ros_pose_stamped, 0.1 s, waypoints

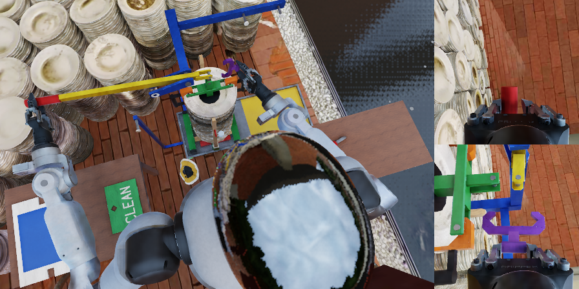R 511 -156 656, 92 40 0, 4 -8 100, 40. L 528 534 753, 100 8 -1, 2 -13 99, 35. Camera 50 58 1474, 22 -6 -97, -28 -96 0
right_pose: {position: {x: 0.5114, y: -0.1564, z: 0.6563}, orientation: {x: 0.414, y: 0.575, z: 0.606, w: 0.362}}
right_gripper: {position: 0.0400}
left_pose: {position: {x: 0.5279, y: 0.5342, z: 0.7530}, orientation: {x: 0.515, y: 0.491, z: 0.546, w: 0.441}}
left_gripper: {position: 0.0345}

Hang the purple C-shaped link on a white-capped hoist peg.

right_pose: {position: {x: 0.5184, y: -0.1679, z: 0.6626}, orientation: {x: 0.411, y: 0.566, z: 0.614, w: 0.366}}
right_gripper: {position: 0.0000}
left_pose: {position: {x: 0.5289, y: 0.5349, z: 0.7376}, orientation: {x: 0.509, y: 0.505, z: 0.541, w: 0.440}}
left_gripper: {position: 0.0331}
